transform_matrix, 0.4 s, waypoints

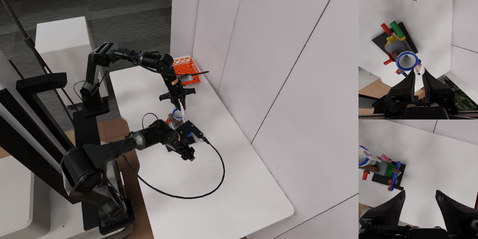R 320 -207 199, 41 13 -90, 30 -96 0, 72. L 385 -8 216, 22 -30 -93, 87 -38 32, 16. Camera 134 -627 959, 22 58 -78, 93 -36 0
right matrix: 0.863 0.295 0.411 0.320 0.267 -0.955 0.125 -0.207 0.430 0.002 -0.903 0.199; gripper: 0.072
left matrix: 0.448 0.867 0.216 0.385 0.876 -0.379 -0.298 -0.008 -0.177 0.323 -0.930 0.216; gripper: 0.016

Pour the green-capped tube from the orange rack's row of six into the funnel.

right matrix: 0.862 0.294 0.413 0.319 0.266 -0.956 0.127 -0.207 0.432 0.000 -0.902 0.199; gripper: 0.073
left matrix: 0.434 0.897 0.088 0.358 0.860 -0.383 -0.338 -0.043 -0.269 0.222 -0.937 0.188; gripper: 0.000
